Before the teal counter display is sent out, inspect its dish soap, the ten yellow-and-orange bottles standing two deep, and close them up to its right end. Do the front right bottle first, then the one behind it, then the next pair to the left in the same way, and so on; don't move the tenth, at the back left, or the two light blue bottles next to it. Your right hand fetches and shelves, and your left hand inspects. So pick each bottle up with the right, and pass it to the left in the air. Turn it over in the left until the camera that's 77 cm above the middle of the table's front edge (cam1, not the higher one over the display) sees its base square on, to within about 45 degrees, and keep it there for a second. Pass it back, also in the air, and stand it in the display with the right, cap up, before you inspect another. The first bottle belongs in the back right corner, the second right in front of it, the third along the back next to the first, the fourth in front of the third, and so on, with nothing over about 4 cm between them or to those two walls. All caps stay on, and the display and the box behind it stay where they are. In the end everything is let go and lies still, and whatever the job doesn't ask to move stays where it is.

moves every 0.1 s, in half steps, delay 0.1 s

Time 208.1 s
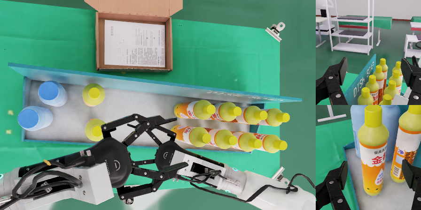C576 R516673238412534534536500593074e638609169 L536612242597500524524499403075e433598169

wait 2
R478516509
R453534519
R453522510
R445510510
R438516520
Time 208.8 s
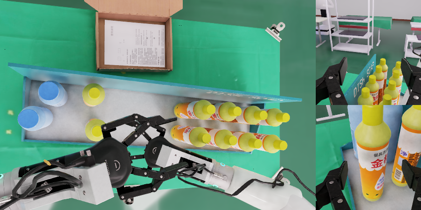C576 R510678241413535534537500593074e632612171 L536612242597500524524499403075e433598169

R447510515
R450502512
R453506517
R462500510
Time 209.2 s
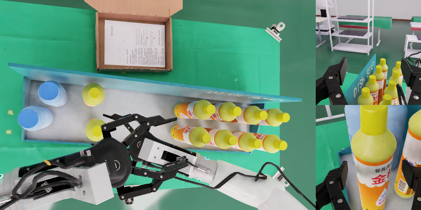C576 R500681244413535534537500593074e623615175 L536612242597500524524499403075e433598169

R478496504
R494502501501500502460
R497502499501500502460
R498502496498500501469
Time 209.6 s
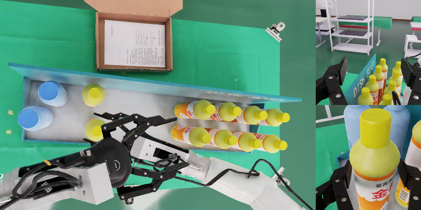C576 R497681246412534534536499593057e619616176 L536612242597500524524499403075e433598169

R498502496500500500484
R498502496500500500485
R498502496500500500486
R499502498500500500486
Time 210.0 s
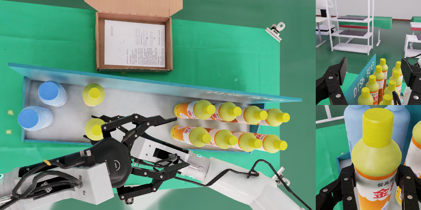C576 R497681246412534534536499593048e620616176 L536612242597500524524499403075e433598169

R499476498
R499450498
R513416503
R525394514
R563404518505494502490
